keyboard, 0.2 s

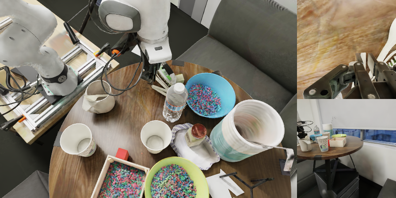R 17 613 388, 1 99 -13, 48 11 87, 17. Camera 651, 1 89 45, 100 -1 0

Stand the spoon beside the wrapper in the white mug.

> d1 f5 q1
